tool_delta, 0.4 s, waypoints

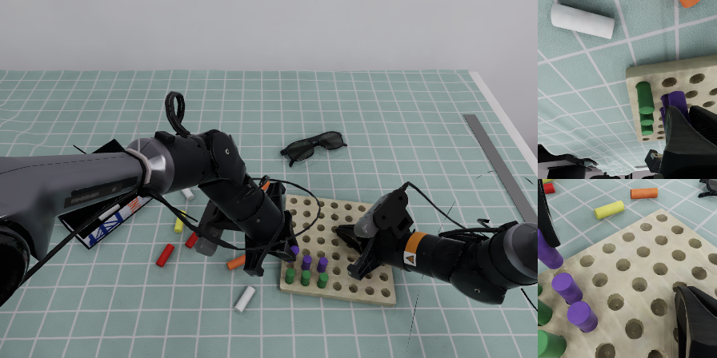R 140 529 309, -61 55 57, 69 1 73, 0. L 38 492 255, 49 87 -9, 24 -4 97, 11. Camera 554, 1 78 63, 100 -2 0

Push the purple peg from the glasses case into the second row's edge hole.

R496499500500497500500 L507500503503500498489
